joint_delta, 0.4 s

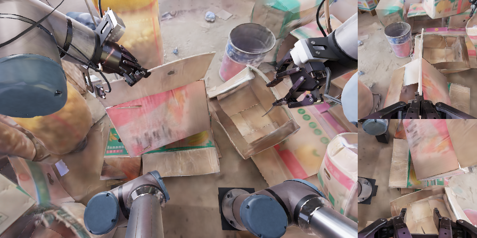R joints -72 -59 -103 -98 97 102, 316 -257 600, 12 16 -98, 98 12 14, 53. L joints -65 -60 -110 -94 53 -90, 391 115 597, 34 -49 -80, -89 -44 -10, 1. Camera 75 0 941, 43 2 -90, 2 -100 -2

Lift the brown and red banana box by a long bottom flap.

R500500500500500500499 L546597447377504557499
